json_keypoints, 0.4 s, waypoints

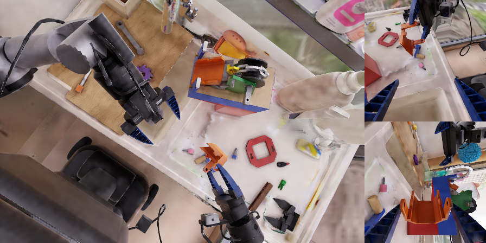R 283 -287 123, 48 86 -15, 23 4 97, 86. L 293 -83 165, -17 -81 -56, -98 21 -1, 100. Camera 249 -71 743, 15 -8 -98, 56 -81 15
{"right": {"points": [225.3, -390.7, 140.2, 271.1, -289.2, 71.1, 295.4, -285.2, 174.1]}, "left": {"points": [313.1, 14.5, 232.0, 234.1, -70.1, 164.2, 351.3, -95.7, 165.8]}}

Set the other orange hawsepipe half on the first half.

{"right": {"points": [232.5, -382.6, 144.8, 279.7, -280.0, 93.0, 289.2, -272.7, 156.5]}, "left": {"points": [313.2, 14.5, 232.1, 234.2, -70.1, 164.2, 351.2, -95.8, 165.8]}}
